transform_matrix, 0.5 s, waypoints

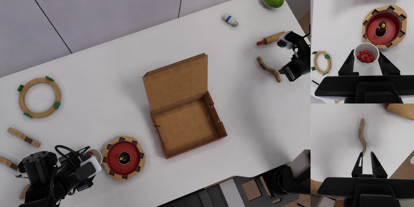R 323 -454 52, 24 7 -97, 26 -97 0, 22. L 275 206 68, 34 -53 -77, -94 -17 -29, 58. Camera 171 51 843, 24 -9 -97, -36 -93 0
right matrix: 0.936 0.259 0.237 0.323 0.250 -0.966 0.068 -0.454 0.247 -0.004 -0.969 0.052; gripper: 0.022
left matrix: -0.024 -0.941 0.339 0.275 -0.828 -0.171 -0.534 0.206 0.560 -0.293 -0.775 0.068; gripper: 0.058

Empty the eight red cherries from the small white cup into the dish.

right matrix: 0.936 0.259 0.237 0.322 0.250 -0.966 0.069 -0.454 0.246 -0.005 -0.969 0.052
left matrix: -0.096 -0.896 0.434 0.270 -0.983 0.017 -0.184 0.186 0.158 -0.445 -0.882 0.067; gripper: 0.017
